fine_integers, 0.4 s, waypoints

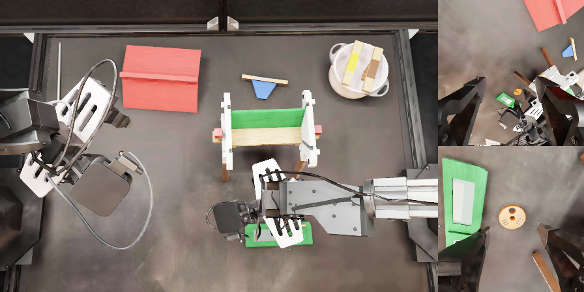R 23 -99 35, 0 0 -100, 95 30 0, 56. L 110 160 242, 11 -28 -95, 75 -61 26, 57. Camera 4 -1 705, 20 1 -98, -1 -100 -1
2312,-9904,3464,18564,25276,-16,5558,10965,16049,24186,25744,11969,-325,5743

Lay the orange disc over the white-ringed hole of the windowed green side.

2189,-9955,1087,18457,25363,-6,5616,10956,16053,24190,25748,11974,-319,5876
